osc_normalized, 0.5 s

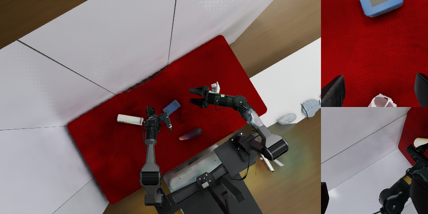R 386 -152 341, 64 71 -28, -49 9 -87, 83. L 397 72 95, 15 -12 -98, -97 18 -17, 73. Camera 367 50 1423, 5 -3 -100, -52 -86 0

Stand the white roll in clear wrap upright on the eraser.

[0.000, 0.000, 0.000, 0.000, 0.000, 0.000, -0.69, 0.075, 0.271, -0.040, 0.463, -0.184, -0.291, -0.44]
